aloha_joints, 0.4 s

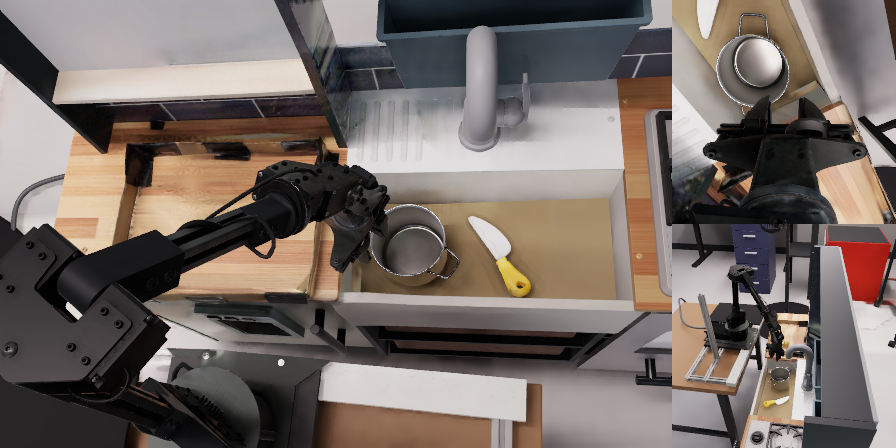R joints -31 7 40 0 44 -95, 215 -128 41, 0 0 -100, -90 44 0, 26. Camera 10 -251 700, 31 23 -92, 11 -97 -20
[-0.539, 0.123, 0.700, -0.007, 0.776, -1.655, 0.51]

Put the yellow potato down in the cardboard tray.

[-0.321, -0.006, 0.704, 0.004, 0.878, -1.476, 0.72]
